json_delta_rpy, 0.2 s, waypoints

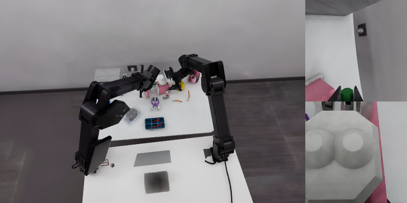R 448 -115 41, -13 70 -70, 98 19 1, 60. L 434 50 148, 65 23 -72, 76 -16 63, 12. Camera -115 12 931, 46 -3 -89, -10 -100 -2

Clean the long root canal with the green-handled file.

{"right": {"grip": 0.22}, "left": {"position": {"x": -2.7, "y": -1.9, "z": -8.0}, "rotation": {"roll": 0.6, "pitch": 1.5, "yaw": -0.5}, "grip": 0.00}}
